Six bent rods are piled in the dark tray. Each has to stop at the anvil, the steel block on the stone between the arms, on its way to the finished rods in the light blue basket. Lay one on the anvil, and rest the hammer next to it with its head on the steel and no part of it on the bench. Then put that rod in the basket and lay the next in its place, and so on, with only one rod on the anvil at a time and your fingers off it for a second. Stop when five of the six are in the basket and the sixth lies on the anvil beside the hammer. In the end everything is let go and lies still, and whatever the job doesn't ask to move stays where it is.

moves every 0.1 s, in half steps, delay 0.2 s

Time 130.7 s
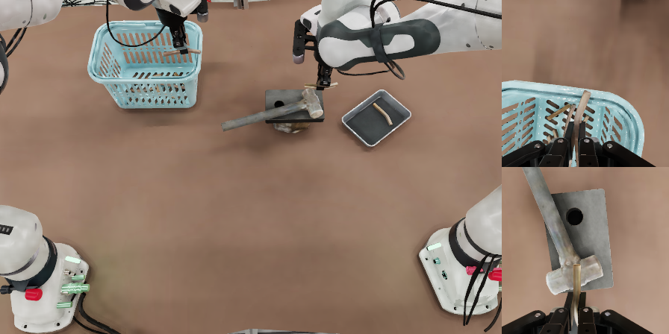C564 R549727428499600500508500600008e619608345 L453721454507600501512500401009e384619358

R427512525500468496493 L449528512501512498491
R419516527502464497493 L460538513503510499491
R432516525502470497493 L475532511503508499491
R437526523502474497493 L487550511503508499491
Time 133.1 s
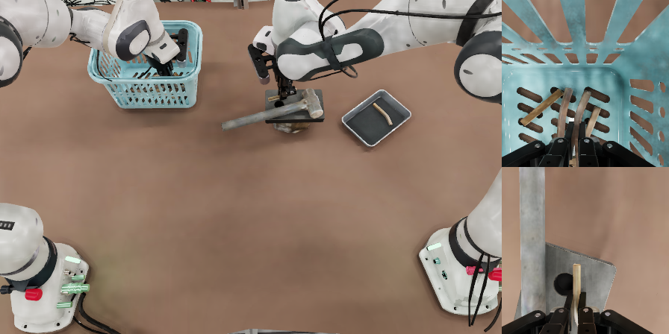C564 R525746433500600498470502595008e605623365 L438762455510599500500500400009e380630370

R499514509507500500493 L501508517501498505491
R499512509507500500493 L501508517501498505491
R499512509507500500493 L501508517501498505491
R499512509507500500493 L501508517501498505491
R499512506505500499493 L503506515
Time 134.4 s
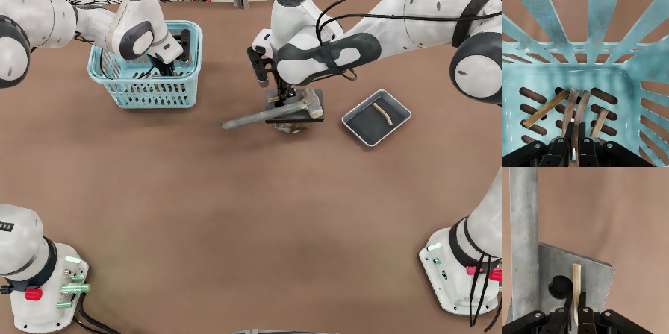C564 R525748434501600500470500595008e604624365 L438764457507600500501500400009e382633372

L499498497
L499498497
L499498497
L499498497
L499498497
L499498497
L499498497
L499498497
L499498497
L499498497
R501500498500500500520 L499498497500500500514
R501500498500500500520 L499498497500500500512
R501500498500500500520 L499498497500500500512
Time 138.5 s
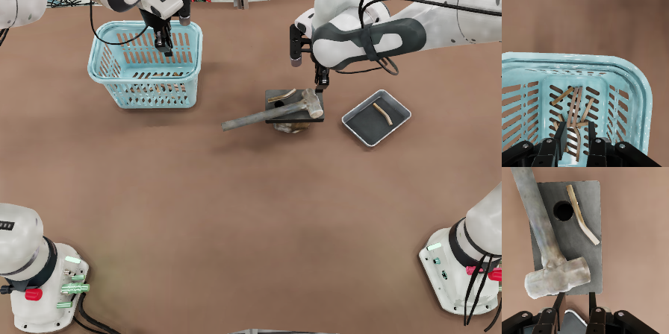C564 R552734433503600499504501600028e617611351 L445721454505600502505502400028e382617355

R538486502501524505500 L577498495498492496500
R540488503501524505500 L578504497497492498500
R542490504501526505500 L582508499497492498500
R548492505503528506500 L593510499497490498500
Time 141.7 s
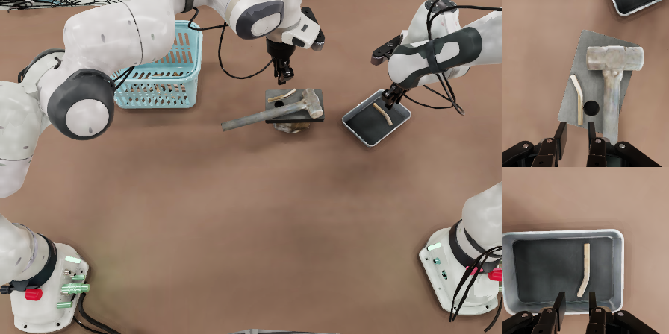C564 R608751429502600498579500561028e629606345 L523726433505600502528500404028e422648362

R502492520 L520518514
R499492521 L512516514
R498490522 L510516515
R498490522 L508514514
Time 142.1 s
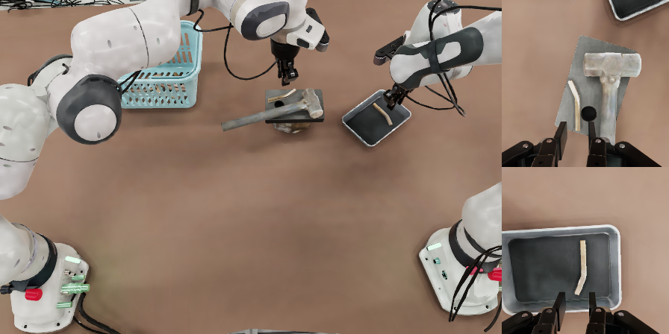C564 R610752429502600498581500559028e630606345 L526726432505600502528500404028e424652362

R498490522 L508514514
R498490520 L509512512
R495492516 L508506510
R493494512 L505498508
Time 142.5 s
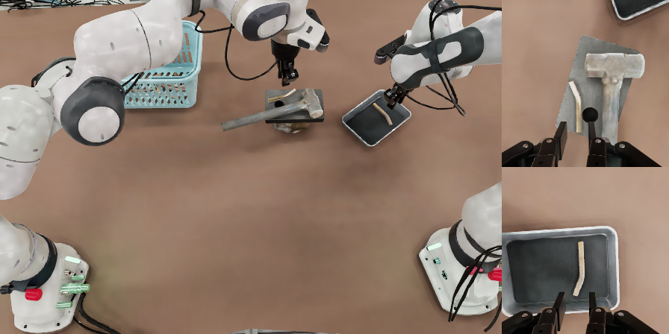C564 R610751430502600499581499558028e630606345 L526728433504600502529500404028e425653362

R491496507 L501494505
R494500503 L499492502
L498494499
hold
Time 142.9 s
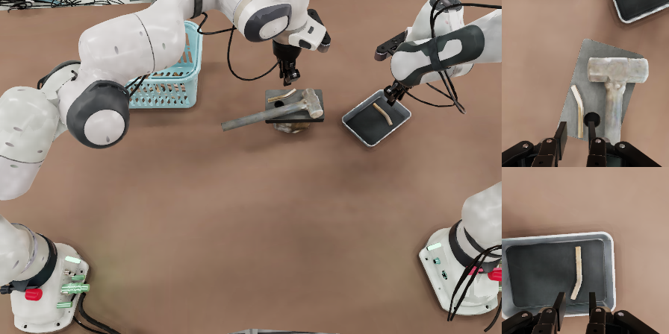C564 R609750432501600500581499558028e630606345 L527728434505600502529501404028e426656363

R502504497
R502504497
R501504498
hold
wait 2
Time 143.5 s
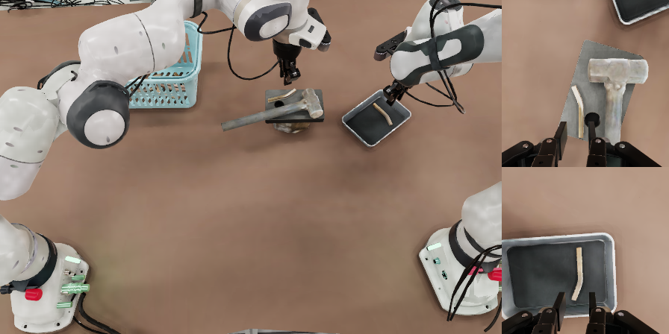C564 R609750432501600500581499558028e630606345 L527728434505600502529501404028e426656363

hold
hold
hold
hold
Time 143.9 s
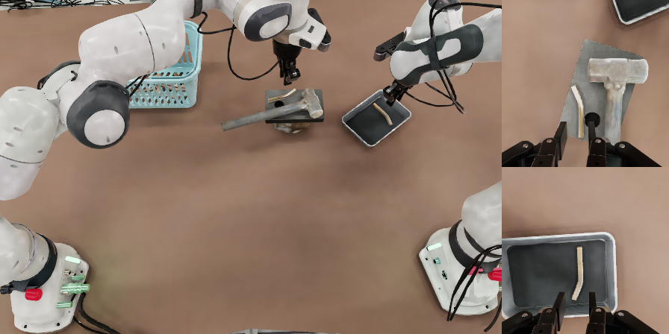C564 R609751432501600499581500558028e630607346 L527728434505600502529501404028e426656363

hold
hold
hold
hold
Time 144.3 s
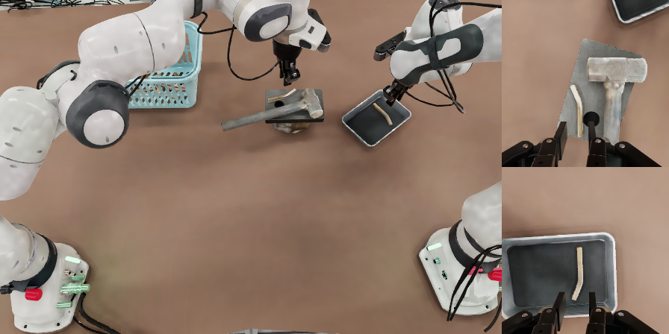C564 R609750432501600499581500558028e630607346 L527728434505600502529501404028e426655362

L498502503
hold
hold
hold
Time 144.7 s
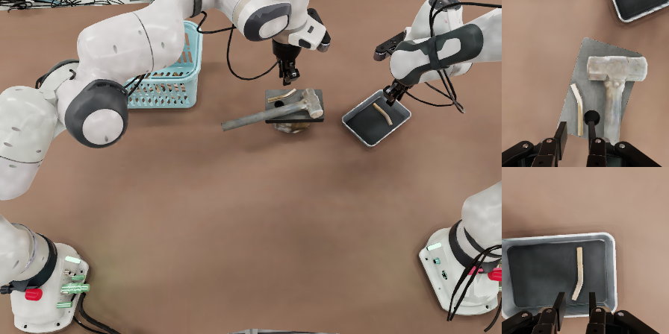C564 R609750432501600499581500558028e630607346 L526728434504600502529501404028e425655362

L504500500
L504500500
R496528507502500501500 L509526505502498497500
R493556517503500502500 L512554507503496495500
R490566522 L511562509503496495500
R491574523 L506572506502494497500
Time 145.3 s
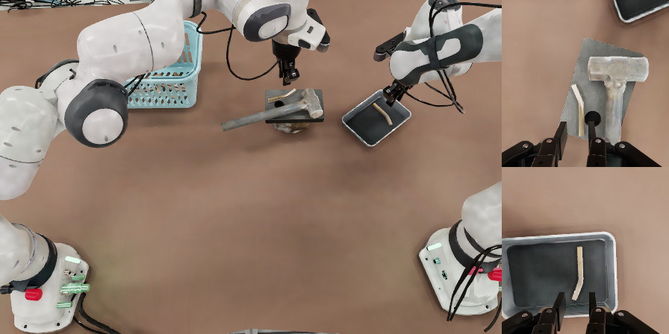C564 R609752432501600499581500558028e629607348 L527730435506600503528501404028e425655363

R490570522 L506568506501494498500
R491562520 L507562504501494498500
R492552518 L507554504501494498500
R491534516506500501500 L509540505501494498500
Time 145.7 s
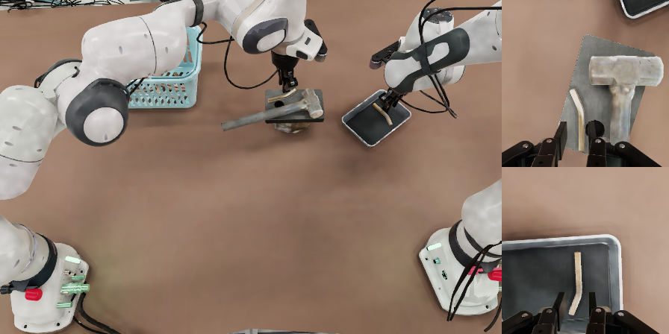C564 R609761433501600499581500558028e628610355 L527738435506600503528501404028e425656364

R492528514506500501500 L507534504501494498500
R493522512506500501500 L508528507501494498500
R494520510506500501500 L508528507501494498500
R494520510506500501500 L508528507501494498500
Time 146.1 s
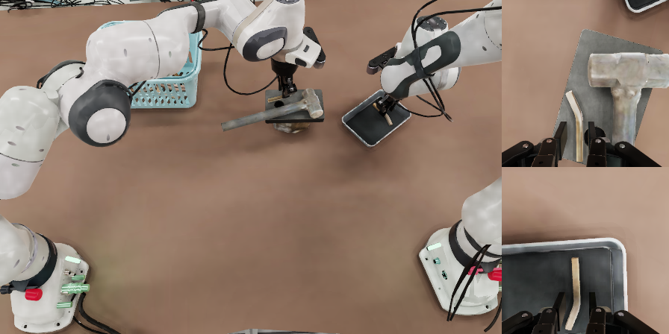C564 R609768433500600499581500558028e627613360 L527744434506600503528501404028e425657364

R494520506504500500500 L504528505500494500500
R496518502 L502528501499494502500
R496516500503500499500 L500524500499494502500
R496510502 L502520501500494500500
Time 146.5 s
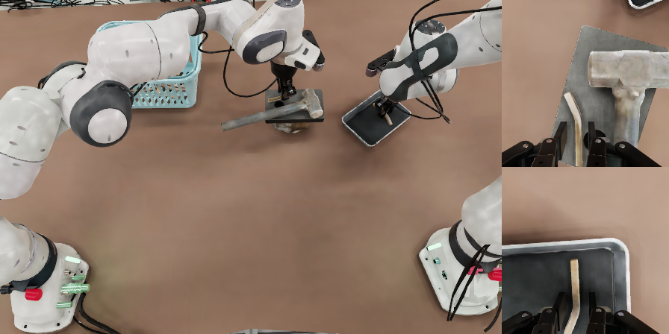C564 R609770433500600498581501558028e626615362 L526747434506600503528501404028e425658365

R495506504 L503514502500494500500
R494506506 L504510505500494500500
R494506506 L506508506500492500500
R494506506 L506508506500494500500
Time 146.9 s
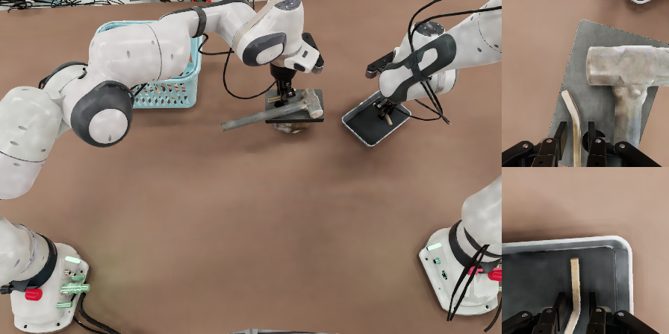C564 R609771433501600498581501558028e626615363 L526748434505600502528501404028e425658365

R494506506 L506508506500494500500
R495506504 L506508506
R496506502 L507506504
R497506501 L506506501
R498506499 L505506499
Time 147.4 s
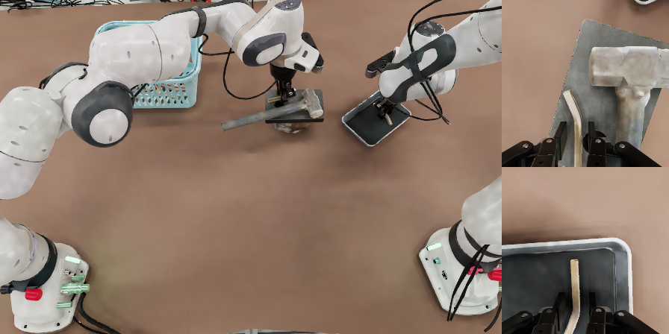C564 R609771433500600499581500558028e626615363 L526748435506600503530501405028e425659365

R498506499 L505506496
R499506497 L503506495
R499506497 L503506495
R499506497 L503506495
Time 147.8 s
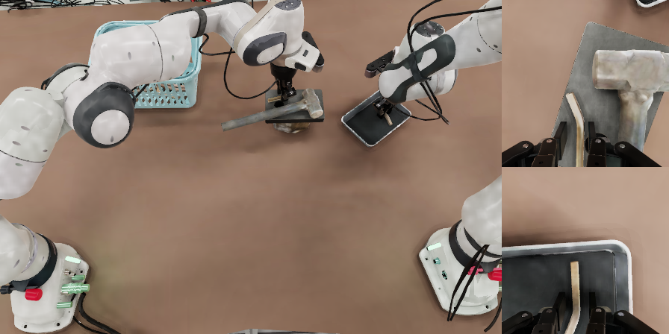C564 R608771434500600500581500558028e626615363 L526748435505600503531501405028e426660365

R500506496 L502506497
R500506496 L502506497
R502506497 L502506497
R502506497 L500506496
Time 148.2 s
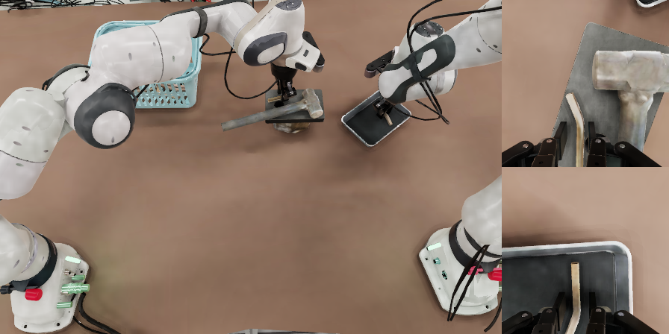C564 R608771434500600500581500559028e626615363 L526748435505600503531501405028e426660365

R502506497 L500506496
R502506497498500499472 L500506496500500500472
R502506497498500499472 L500506496500500500472
R502506497498500499475 L501506494500500500474
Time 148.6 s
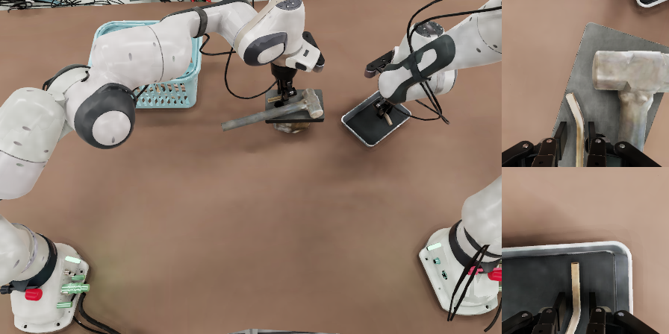C564 R608771434500600500581500559026e626615363 L526748435505600503531501405026e426660365

R508504495498502499485 L502506492498500499485
R511502497498504499493 L502506492498500499492
R511502497498504499493 L502506492498500499492
R511502497498504499493 L502506492498500499492
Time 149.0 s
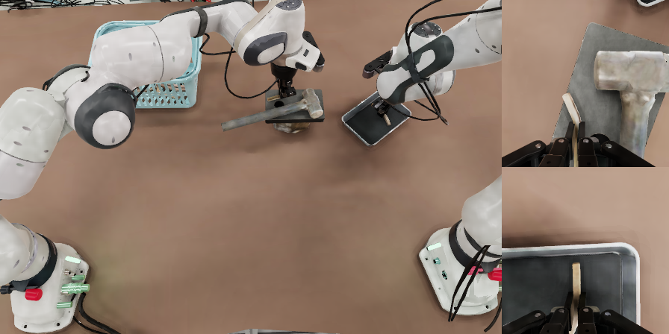C564 R607771434500600500580500560008e625615363 L526748436505600503531502405008e426660365

R511502497 L502506492
R511502497 L502506492
R511502497 L502506492
R511502497 L502506492
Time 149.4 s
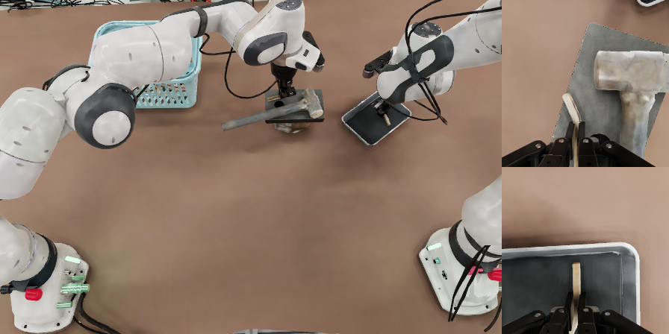C564 R607771434500600500581500559008e625615363 L526748436505600503531502405008e426660365

R511484497 L502488492
R511466497 L502470492
R511424497 L502428492
R511384497 L500386496
R509388496 L497394498
R509406493 L495418497
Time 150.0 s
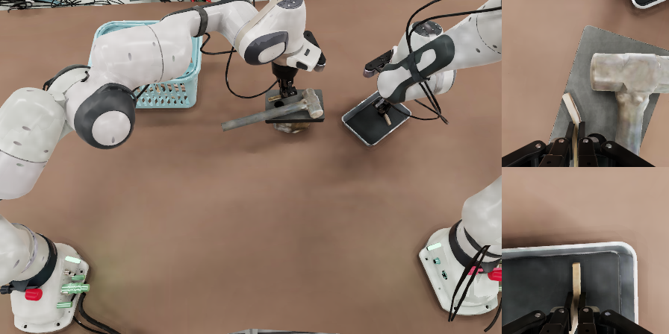C564 R607769434500600500581500559008e626614361 L527746435505600503531501405008e426660364

R510438487 L492450493
R510462483 L493472491
R511476481 L493480491
R511476481 L492480493
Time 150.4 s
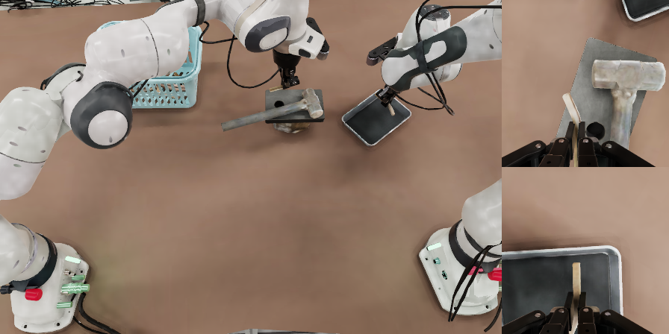C564 R607759436500600501581499559008e627610354 L528737435505600504531502405008e426658364

R509476484 L492480493
R506478490 L494480494
R504484493 L493486496
R500492496 L492494498
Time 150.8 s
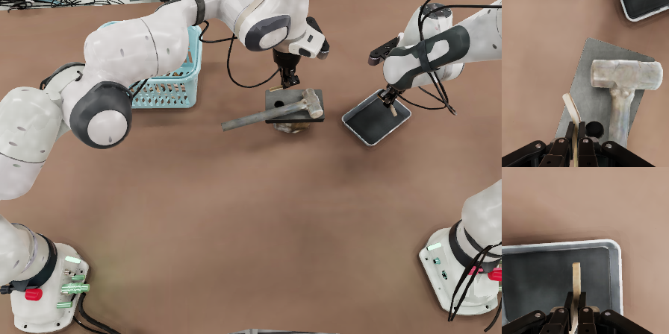C564 R608757434501600499581500558008e628609353 L528735435506600503531501405008e426657363

L494502499
R497506501 L496504500
R496506502 L497504501
R497506505
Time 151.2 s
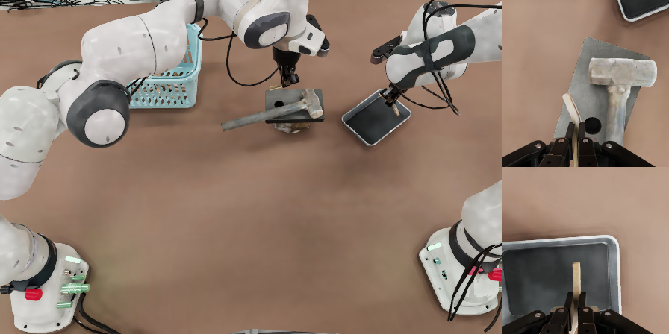C564 R609755433501600499581500558008e628608350 L527734434505600503531501405008e425656363

R497506505
R497506505 L502500504
R497506505 L503500502
R497506505 L505500503
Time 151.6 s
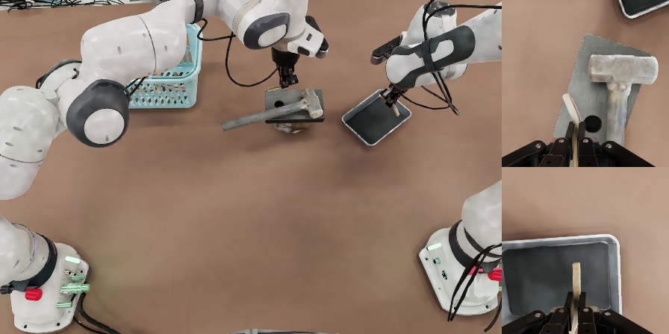C564 R609755433501600499581500558008e628608350 L526734434505600502531501405008e425655363

R497504505 L503500502
R497504505 L503500502
R496502507
R496502507
R496500507
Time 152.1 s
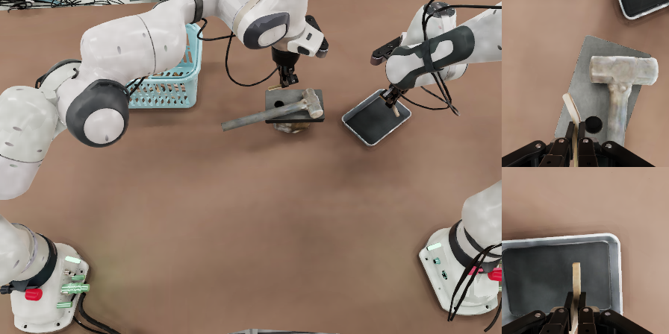C564 R609756432501600499582500558008e628609351 L526734434505600503531501405008e425655363

R497500505
R500500504
hold
hold
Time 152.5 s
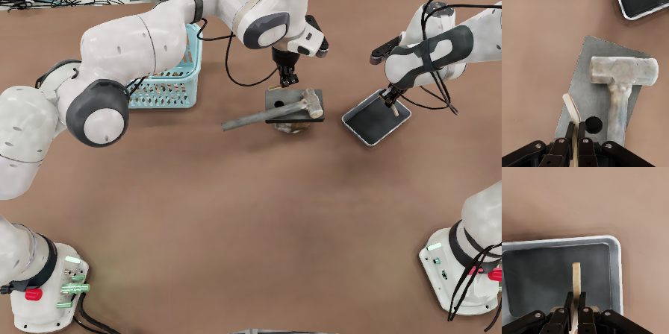C564 R608756433501600499582500558008e628609351 L527734435505600503531501405008e425655363

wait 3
R486486501502494501493 L494496503
R472472500500492500493 L485488505
R452456499500482500493 L460478513
R439444497500472500493 L435470520500504500492
R438438491498468499493 L421464520
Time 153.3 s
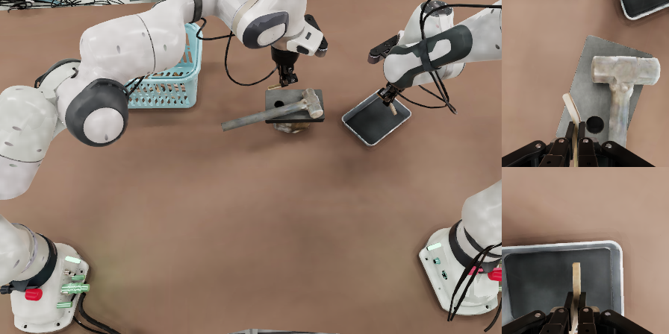C564 R606755434500600500580500560008e628609351 L526734435506600503531501405008e424654364

R438434487497466498493 L408462518499508502492
R442436484498464496493 L406464514499508502492
R446440485498466496493 L411468510499510502492
R449444484498464496493 L410470507499510502492
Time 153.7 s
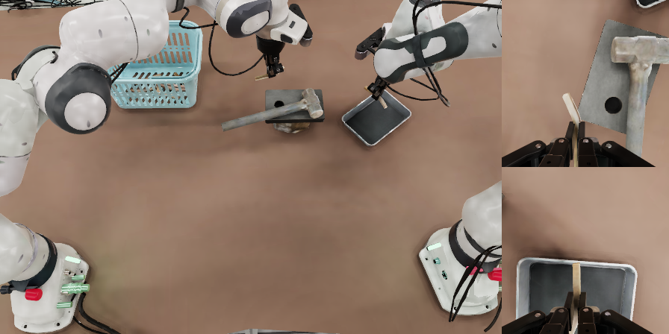C564 R594748435499600501569500572008e627608348 L514729442506600503528501404008e416646365

R451446485498464496493 L410470507499510502492
R455448485496464495493 L414472507500510500492
R457450486496464495493 L415472510500510500492
R456450488498464496493 L412474511500510500492
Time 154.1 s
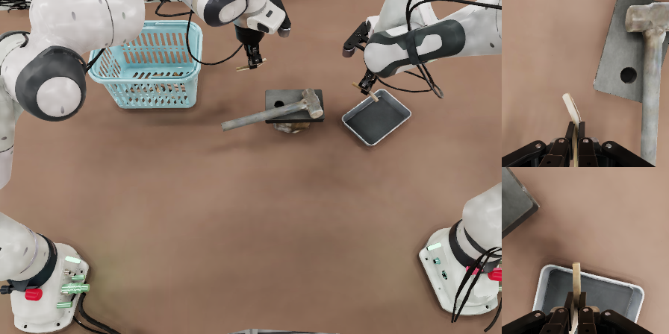C564 R585742435499600501556500583008e626607346 L500725446506600502524501403008e408637365

R458452489498466496493 L417474511500510500492
R456454488498464496493 L416478513500510500492
R454456487498464496493 L415480515500510500492
R456458488499464495493 L417484514500510500493
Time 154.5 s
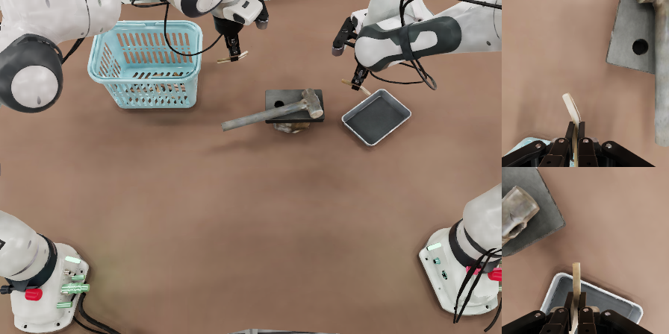C564 R578737435499600501543500590008e625607345 L489722449506600502520501402008e401632364

R454462487497464494493 L416486516500510500492
R452466488497464494493 L416490516500512500492
R454472491497464494493 L421490516500512500492
R452478495499464495493 L420492518500510500492
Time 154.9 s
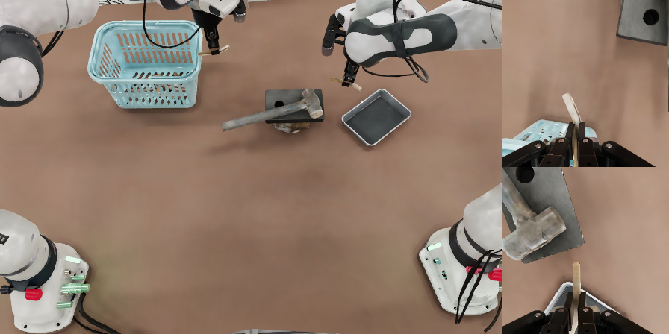C564 R568732435498600501525499597008e623607344 L473720454506600501515500401008e394627363

R450486498497462494493 L420492518500510500492
R452490499498464492493 L423492517501510498493
R449494500498464492493 L422494519501510498492
R444496500498462492493 L419496519500510500492
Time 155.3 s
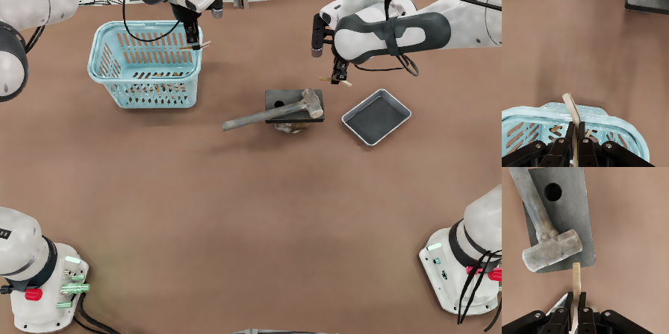C564 R559729434498600501508499600008e621608345 L460720458506600501511500401008e388624363

R446496501498464492493 L424496518500510500492
R439498501500460493493 L426508519501510498492
R429498502500456493493 L427518522503510499493
R445498502500466493493 L447518515503508499492
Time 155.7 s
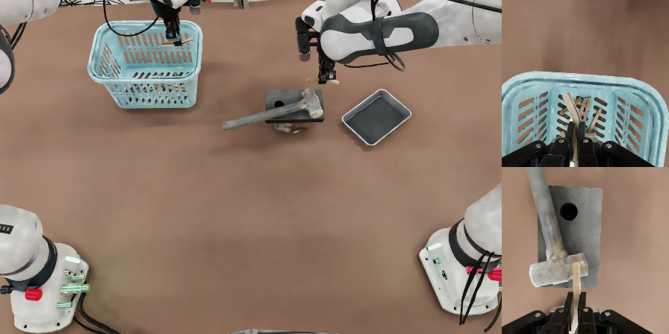C564 R550728434498600501490499599008e618610349 L447721462506600500506500400008e383623362

R440500504498464492493 L462530513503506499493
R432502504498460492493 L474540513503506499492
R446502505498466492493 L485534510503506499492
R441510505500468493493 L492552509
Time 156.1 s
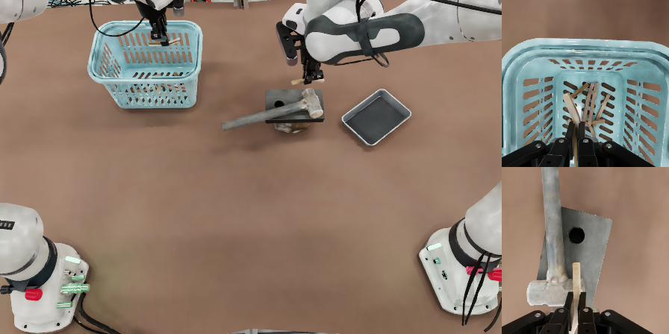C564 R540728434497600501474498597008e615612352 L439725465507600501504501400008e380622363

R441516505500468493493 L498570511
R446518505500470493493 L503576511502504501492
R458522505500474493493 L505588512
R470526508501478494493 L504592514
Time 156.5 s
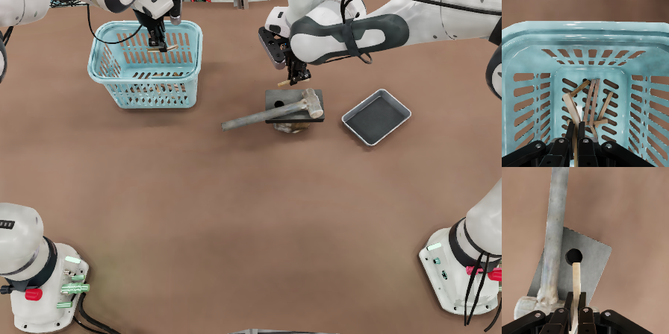C564 R529730434497600501458498591008e611616357 L437734465508600501503501400008e380624364

R479526508501482494493 L504592514502504504493
R488538509503486495493 L505590515502504504492
R492546509503490495493 L506582513502504504492
R495550509505492496493 L506572513504504505492
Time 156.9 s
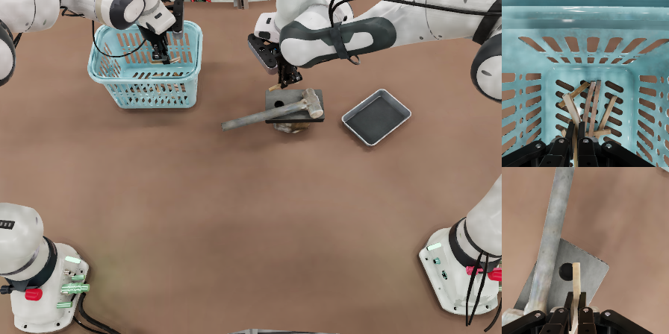C564 R525735435497600500450499587008e608619361 L437747465509600500502500400008e380628369

R496546507505494496493 L506560513504504505493
R497538505505494496493 L505546515504502505492
R499530506505494496493 L505538515504502505493
R501524505505496496493 L504530514504502505493
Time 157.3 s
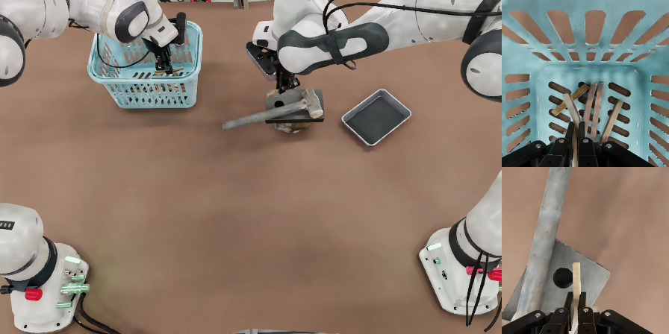C564 R524742435497600499449499586008e607622364 L437757465509600500501500400008e380632372

R501522505506496494493 L505528515503502506493
R503520506506496494493 L506524513503502506492
R505518503504496493493 L506522510503502506492
R509516501504498493493 L504522509501500505493
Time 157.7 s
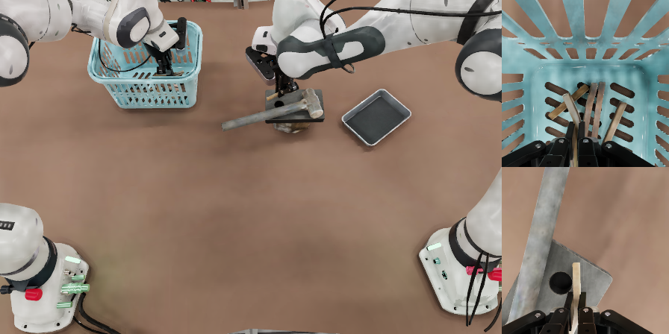C564 R523745435497600499448499585008e606623366 L437760464509600500501500400008e381634374

R510514499504498493493 L501520505500500507493
R509510501504498493493 L502516508500500507493
R508506502504498493493 L504512509501500505493
R509504505506498494493 L505508512501500505493
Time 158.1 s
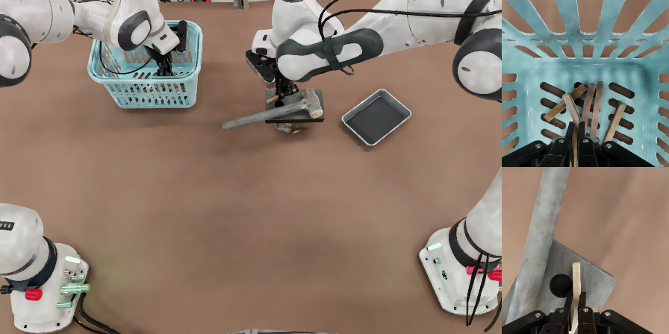C564 R524747434498600498448500585008e606624367 L437762464509600499501499400008e381635374

R509502505506498494493 L505506512503500506493
R509502505506498494493 L505506512503500506493
R509502505506498494493 L505506512503500506493
R505500503505500496493 L505504512
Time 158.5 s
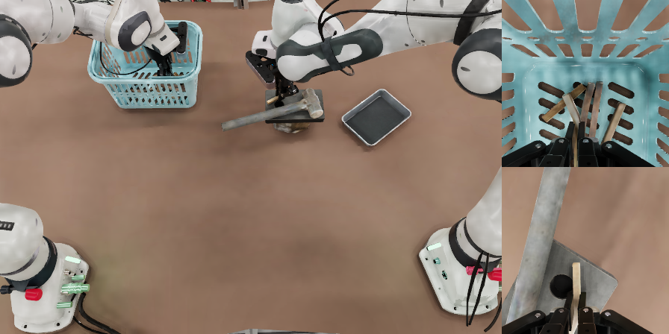C564 R524748434498600498447501585008e605624367 L436763464508600499500499400008e381635374

R503498502 L506504510
L502502508
R504498500 L500502504
R504498500
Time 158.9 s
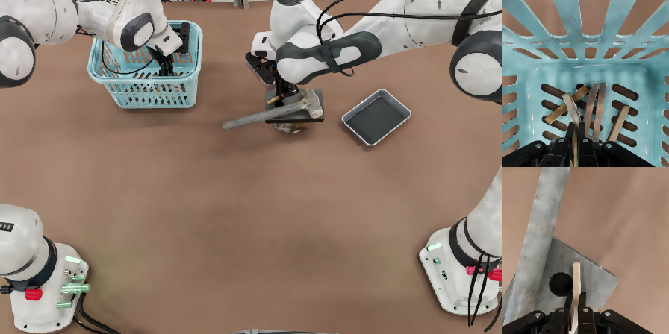C564 R524748435500600500447500585008e605624366 L437764465507600501500501400008e382636375

R504496500 L497498498
R503496499 L498498496
R502496497 L498498496
R502496497 L499498497
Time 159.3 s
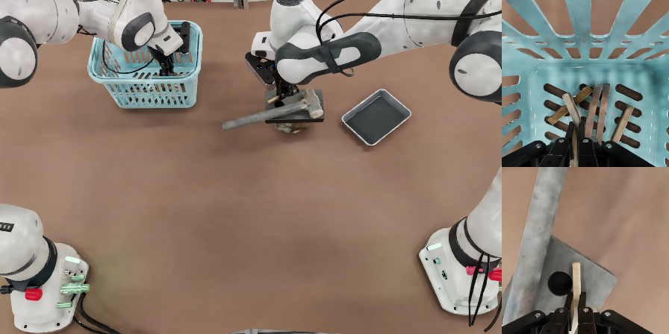C564 R524748435500600500447500585008e605624366 L437764465506600501501501400008e382637375

R502496497
R502498497
R502498497
R503500495
R503500495
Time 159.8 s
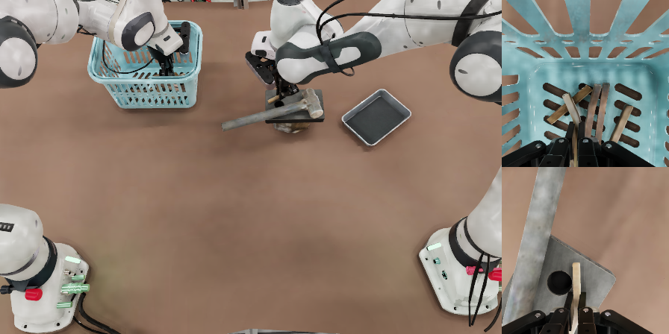C564 R524748435500600501447499585008e605624366 L437764465506600501501501400008e382637375

R503502495
hold
hold
hold
hold
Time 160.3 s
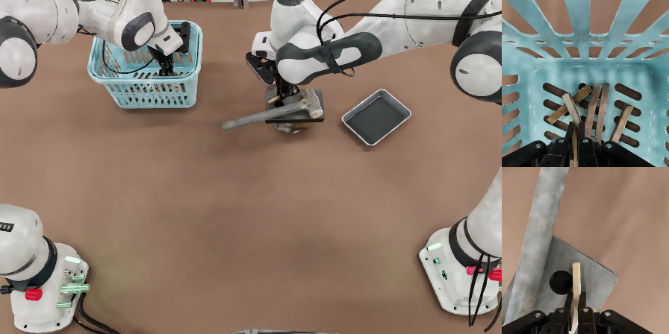C564 R525748435500600500447500585008e605624366 L437764465506600501501501400008e382637375

hold
R497500501500500500520 L499498497500500500514
R497500501500500500520 L499498497500500500514
R497500501500500500520 L499498497500500500513
R497500501500500500510 L499498497500500500505
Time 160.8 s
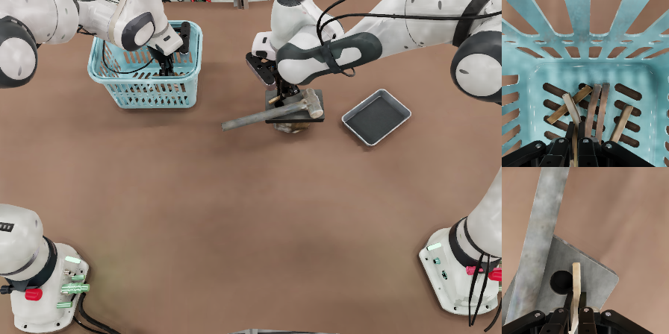C564 R525748435500600500447500585013e605624366 L437764465506600501501501400012e382637375

hold
hold
hold
hold
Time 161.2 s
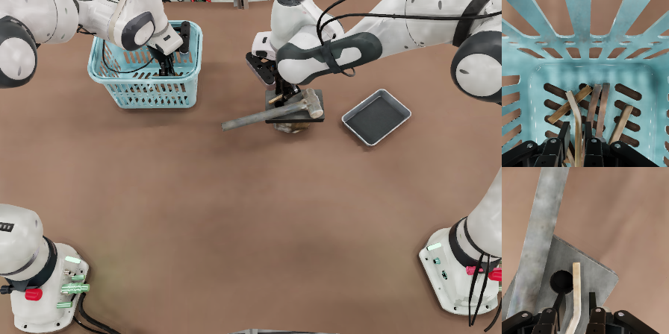C564 R525748434500600501447500585028e605624365 L437764465506600500501500400021e382636374

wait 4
R499476502 L500454500
R499450502 L500410500
R500426500 L500370500
R504412498 L498348499
R506406494497500498532 L499342497
R507408492494500499532 L502346497
